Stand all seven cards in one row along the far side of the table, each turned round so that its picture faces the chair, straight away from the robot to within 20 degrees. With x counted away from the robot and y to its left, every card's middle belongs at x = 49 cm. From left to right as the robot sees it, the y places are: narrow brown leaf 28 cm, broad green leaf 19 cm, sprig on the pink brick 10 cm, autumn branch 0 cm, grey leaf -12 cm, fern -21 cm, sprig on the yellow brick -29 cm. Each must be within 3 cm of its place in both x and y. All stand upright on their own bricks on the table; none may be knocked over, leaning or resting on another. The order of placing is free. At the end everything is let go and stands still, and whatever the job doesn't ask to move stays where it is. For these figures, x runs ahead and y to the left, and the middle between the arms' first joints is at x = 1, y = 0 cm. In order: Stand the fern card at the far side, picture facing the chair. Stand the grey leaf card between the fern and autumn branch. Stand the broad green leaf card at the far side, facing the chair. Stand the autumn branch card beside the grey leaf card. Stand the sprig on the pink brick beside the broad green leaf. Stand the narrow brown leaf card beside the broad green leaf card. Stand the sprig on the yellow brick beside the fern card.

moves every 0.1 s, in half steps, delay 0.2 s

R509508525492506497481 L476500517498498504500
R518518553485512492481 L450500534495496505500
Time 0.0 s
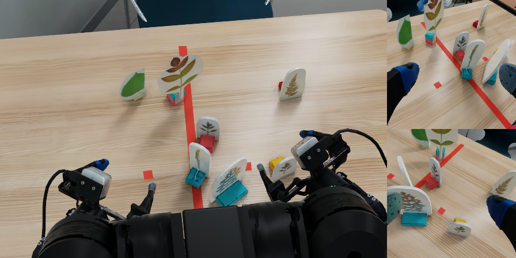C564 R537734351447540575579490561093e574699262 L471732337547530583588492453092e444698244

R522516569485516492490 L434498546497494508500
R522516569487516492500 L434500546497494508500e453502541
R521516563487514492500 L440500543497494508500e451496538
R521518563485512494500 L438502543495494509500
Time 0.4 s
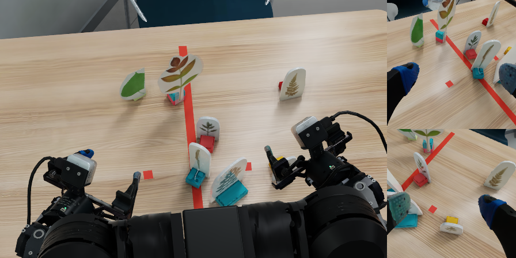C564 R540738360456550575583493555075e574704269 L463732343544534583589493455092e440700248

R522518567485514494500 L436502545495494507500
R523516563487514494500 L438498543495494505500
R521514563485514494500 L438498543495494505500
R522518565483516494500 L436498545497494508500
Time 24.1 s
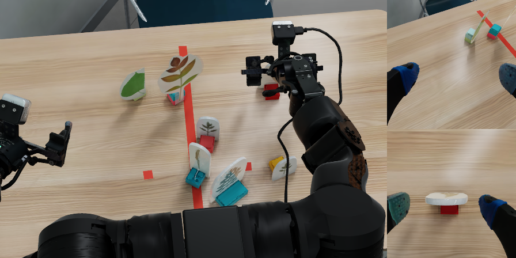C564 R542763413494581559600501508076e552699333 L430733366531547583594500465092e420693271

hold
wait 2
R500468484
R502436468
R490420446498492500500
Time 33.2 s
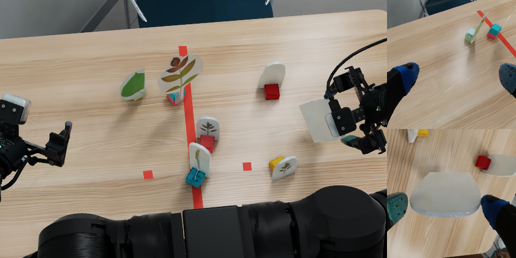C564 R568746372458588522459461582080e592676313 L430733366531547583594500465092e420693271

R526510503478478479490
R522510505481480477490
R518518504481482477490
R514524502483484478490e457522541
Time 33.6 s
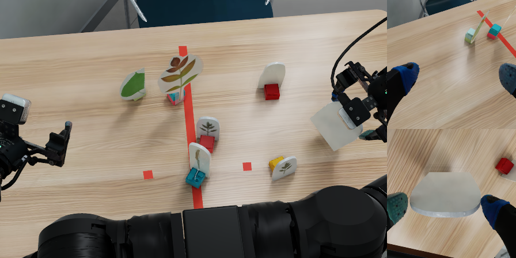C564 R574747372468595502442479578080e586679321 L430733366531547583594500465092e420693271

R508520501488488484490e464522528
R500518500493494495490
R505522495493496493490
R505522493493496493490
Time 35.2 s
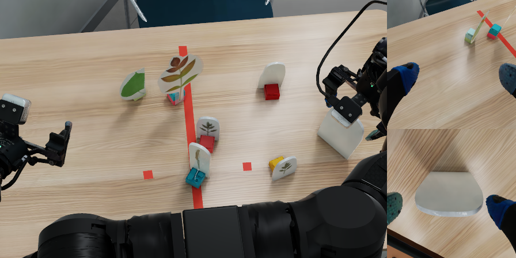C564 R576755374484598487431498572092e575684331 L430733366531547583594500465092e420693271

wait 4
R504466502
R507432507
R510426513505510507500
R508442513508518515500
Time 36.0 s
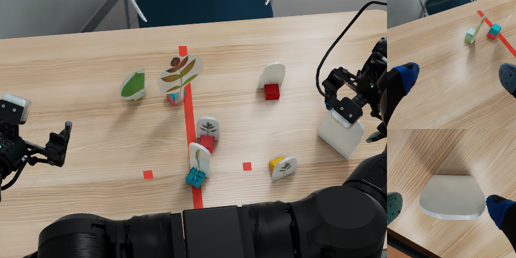C564 R576752372484597484430500571092e576683331 L430733366531547583594500465092e420693271

R505474505510524521500
R504494502511528524500
R502506496511530524500
R503508494511530524500
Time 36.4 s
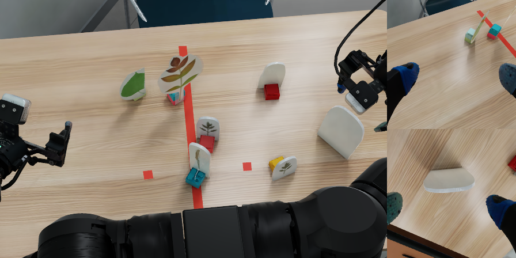C564 R578743374472596492440489579092e582678327 L430733366531547583594500465092e420693271

R501508494513530522500
R498508496514530520500
R497508494514530518500
R495508495514532516500
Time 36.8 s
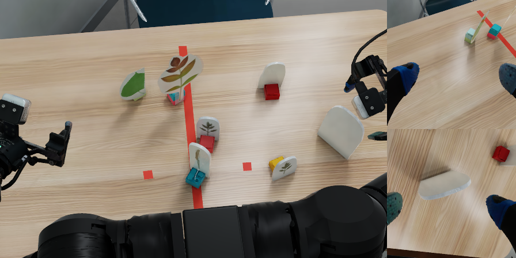C564 R578745373456590508461473588092e587681320 L430733366531547583594500465092e420693271

R493510493514532514500
R491508495514532514500
R487508494515532512500
R484506496513534508500
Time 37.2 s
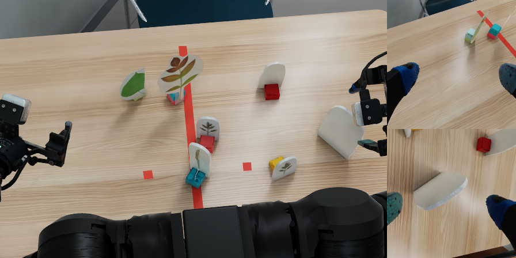C564 R576747373451582529487460591092e591682310 L430733366531547583594500465092e420693271

R479504493511534505500
R474502495511534505500
R472502497508534503500
R470500498506534503500
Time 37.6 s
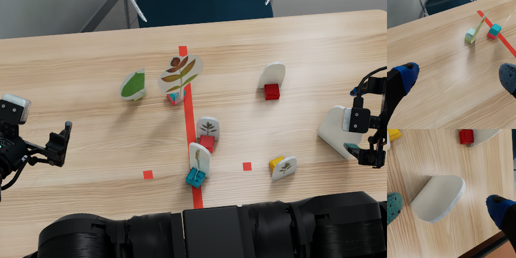C564 R573748373457575549513451586092e594680302 L430733366531547583594500465092e420693271

R468496500504536502500
R466496500502536500500
R464494502502536502500
R463492504502536502500
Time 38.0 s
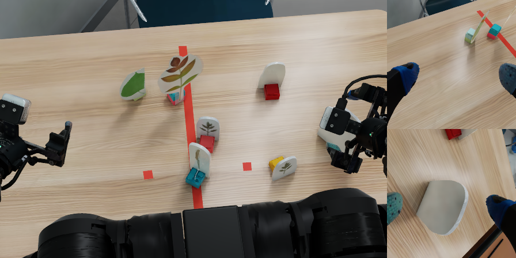C564 R569749372472573562535448578092e595679299 L430733366531547583594500465092e420693271

R463494504498536504500
R463492504497538506500
R465490506497538506500
R465486510499536508500
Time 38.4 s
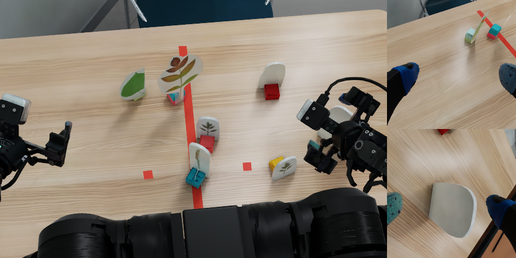C564 R563749372490575566555449566092e594683299 L430733366531547583594500465092e420693271

R471486511499536508500
R473486509497538508500
R475486507497538508500
R477486507499536510500
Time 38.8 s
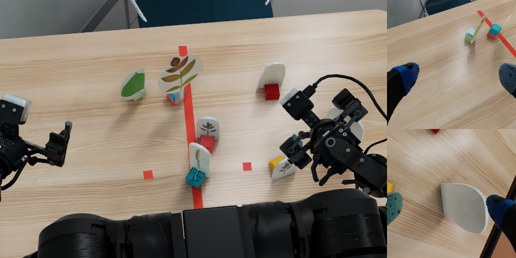C564 R558748372506577564573453550092e590692301 L430733366531547583594500465092e420693271

R483490506499536510500
R489490505499536510500
R494490503499536512500
R500492502499538512500
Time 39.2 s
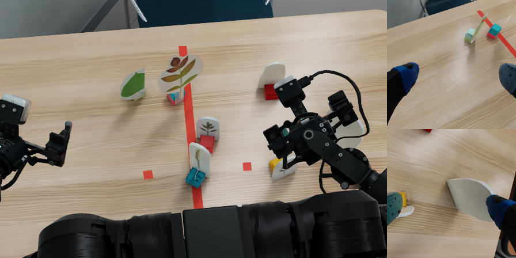C564 R554747373518579558586459530092e584699304 L430733366531547583594500465092e420693271

R508492503501538512500e470532500
R510492503503538512500e467534492
R515498496502538514500
R517502492502538514500
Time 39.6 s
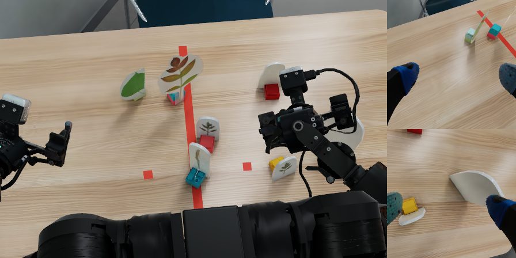C564 R554745373526581553594466506092e579704306 L430733366531547583594500465092e420693271

R525498495505538513500
R525498495505536513500e468530480
R529498493505538513500e457536475
R529502491506538515500
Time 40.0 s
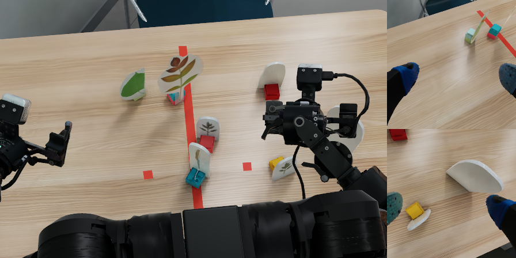C564 R558744372531582548595475480092e574708304 L430733366531547583594500465092e420693271

R531500492508536515500
R533498492510536513500
R533496496511534511500e450526484
R527498495509530509500e453520490
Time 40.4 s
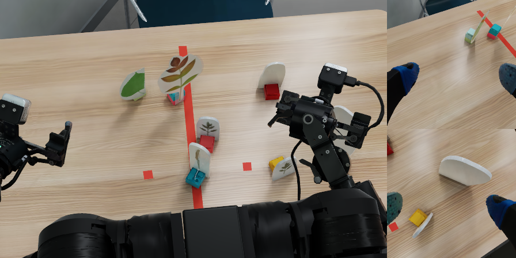C564 R564744371535582544588486455092e567714300 L430733366531547583594500465092e420693271

R523498497507524507500
R514500498503512504500
R514498500504510502500
R514498500505514505500e458512499
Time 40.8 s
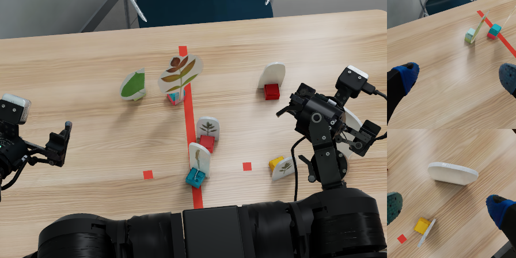C564 R569743371539582542579494439092e559717297 L430733366531547583594500465092e420693271

R514498498505516505500e450514500
R512500499505514507500
R516496502506514503500
R512494503506510503500e467504506
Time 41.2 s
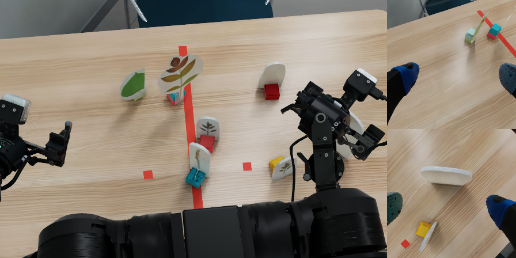C564 R571743370540582541574497432092e553719297 L430733366531547583594500465092e420693271

R502496504e467504506
R498498504
R502496504
R503494504
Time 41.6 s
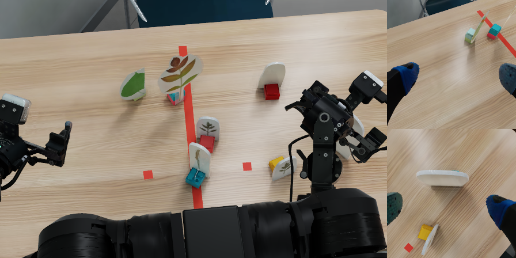C564 R573743370541582541570500429092e548720297 L430733366531547583594500465092e420693271

R502494504
R500496502
hold
hold
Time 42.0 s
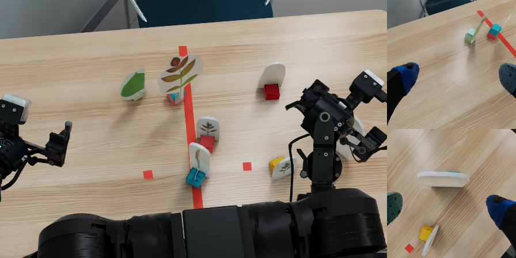C564 R573743370541581541570501429092e548720298 L430733366531547583594500465092e420693271

R508520519
R514538536498502500500
R516552530e476498529
R516548520e474498519
R505538509
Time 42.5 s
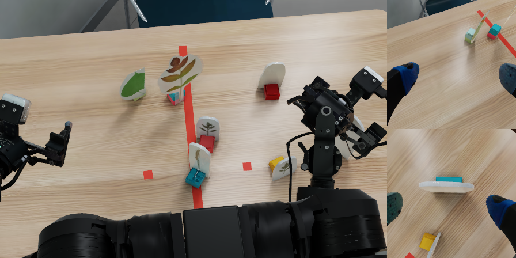C564 R575747375542581541570500428092e547719300 L430733366531547583594500465092e420693271

R503530506
R507526509
R503518504
R502510502
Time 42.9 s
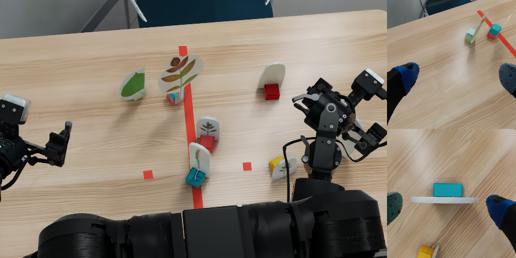C564 R578754377543581540569500428092e545719303 L430733366531547583594500465092e420693271

R500506504
R500504502502500500460
R498502500502500500460
R498502498500500502460
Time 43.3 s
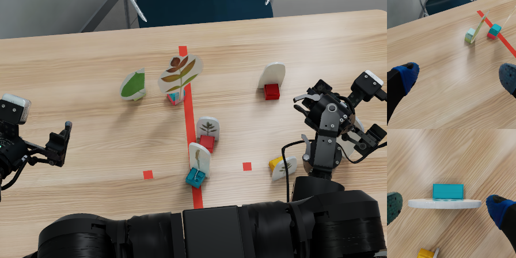C564 R578756378543581540569500428087e545719303 L430733366531547583594500465092e420693271

R498502498500500502460
R498504498500500500460
R494482501
R490462503500498500490
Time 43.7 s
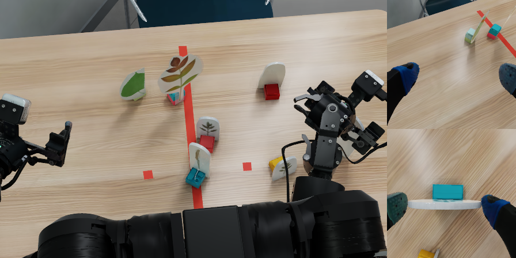C564 R578756378542581541569500428081e545719303 L430733366531547583594500465092e420693271

R494468503
R500486504
R502496500
R502496500
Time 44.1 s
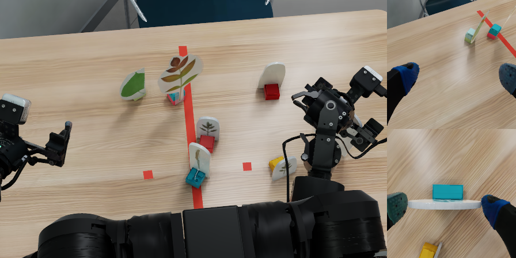C564 R576752378541582541570501429081e545719303 L430733366531547583594500465092e420693271

R502496500
R502496500
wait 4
R473490511500490502490
R445482520500482502490
R434476526504478502490
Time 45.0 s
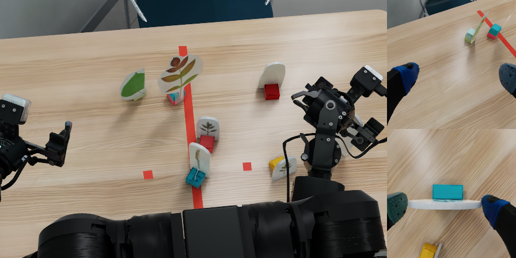C564 R576752378541581541570500429081e545719304 L430733366531547583594500465092e420693271

R428486526504476502490
R428494528502476502490
R424496529500474502490
R449496522500482502490
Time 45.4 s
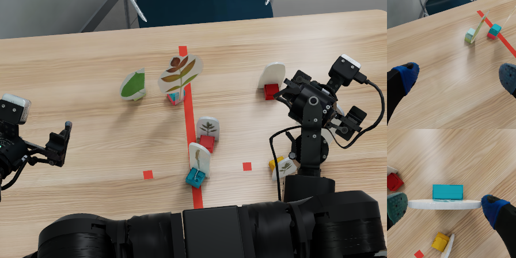C564 R564748382534581547580502440081e543719305 L430733366531547583594500465092e420693271

R447500520500482502490
R437500523500480502490
R422498527500476502490e498494518
R447498520500482502490e508496515
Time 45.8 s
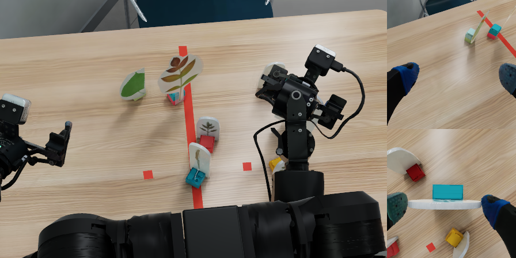C564 R553747387527581552587502451081e541718307 L430733366531547583594500465092e420693271

R451502518500484502490
R443504521500484502490
R424502525500480502490
R442502517500484502490
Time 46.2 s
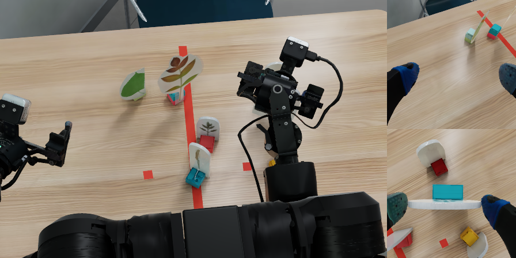C564 R542747391520581555593503462081e540717310 L430733366531547583594500465092e420693271

R447504522500482502490e505490523
R440506531500476502490e506486533
R441502535500476498490
R463502522500484500490
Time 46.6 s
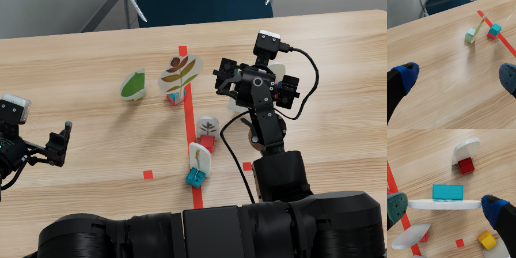C564 R529747395511582557597505475081e538715314 L430733366531547583594501465092e420693271

R477510523500484498490
R486518531498482496490
R490516531498482496490e518480534
R493512527500486498490e520482531
